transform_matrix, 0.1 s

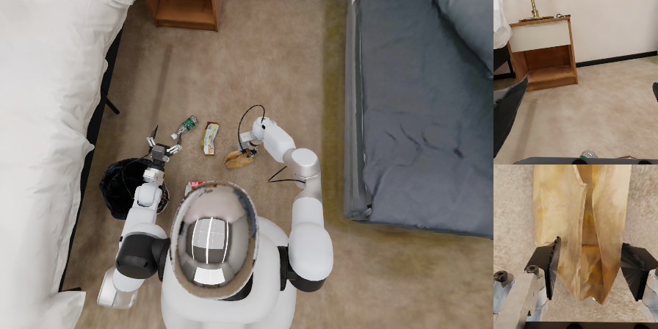R 522 -19 43, -7 23 -97, 91 41 3, 46. L 489 311 369, 99 -15 3, -15 -98 -13, 101. Camera 26 -42 1438, 29 1 -96, 8 -100 1
right matrix: -0.410 0.909 -0.072 0.522 0.879 0.415 0.233 -0.019 0.242 0.032 -0.970 0.043; gripper: 0.046
left matrix: -0.052 -0.146 0.988 0.489 -0.125 -0.981 -0.151 0.311 0.991 -0.131 0.033 0.369; gripper: 0.101

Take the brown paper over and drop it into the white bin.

right matrix: -0.408 0.910 -0.073 0.520 0.880 0.413 0.233 -0.019 0.242 0.031 -0.970 0.063; gripper: 0.002
left matrix: -0.062 -0.203 0.977 0.467 -0.199 -0.957 -0.211 0.287 0.978 -0.207 0.020 0.361
